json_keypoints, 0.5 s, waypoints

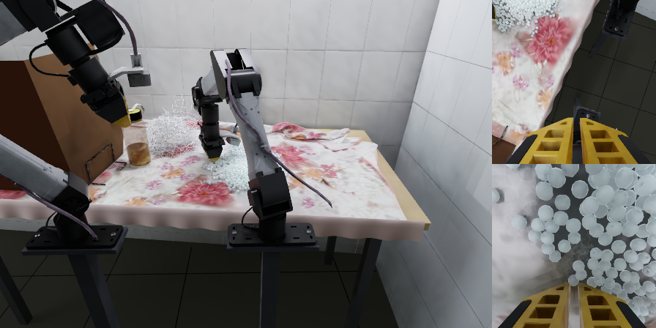R 389 -59 12, -1 0 -100, -93 -37 1, 5. L 59 85 273, 13 -40 -91, -95 -32 0, 5. Camera -543 -160 488, 88 -2 -47, -2 -100 0
{"right": {"points": [390.4, -59.1, 132.4, 401.0, -54.5, 12.3, 377.6, -63.8, 12.5]}, "left": {"points": [43.1, 132.7, 381.6, 47.2, 81.0, 272.6, 70.7, 88.9, 272.6]}}

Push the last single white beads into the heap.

{"right": {"points": [376.2, -92.0, 185.5, 394.7, -104.7, 67.0, 371.2, -113.4, 66.9]}, "left": {"points": [43.1, 132.7, 381.5, 47.5, 81.0, 272.6, 70.5, 88.7, 272.5]}}
